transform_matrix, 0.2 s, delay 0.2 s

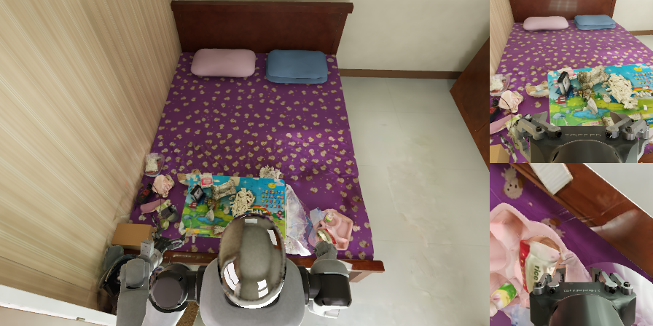R 372 -406 25, 39 -9 -92, -52 80 -30, 40. L 294 337 511, 77 -22 -60, -25 -97 4, 102. Camera -157 3 1712, 56 2 -83, 0 -100 -2
right matrix: -0.762 -0.517 0.391 0.372 -0.590 0.802 -0.090 -0.406 -0.267 -0.299 -0.916 0.025; gripper: 0.040
left matrix: 0.585 -0.250 0.771 0.294 -0.121 -0.967 -0.222 0.337 0.802 0.037 -0.596 0.511; gripper: 0.102

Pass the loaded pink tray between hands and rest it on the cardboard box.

right matrix: -0.791 -0.475 0.385 0.374 -0.548 0.831 -0.102 -0.400 -0.272 -0.291 -0.917 0.025; gripper: 0.000
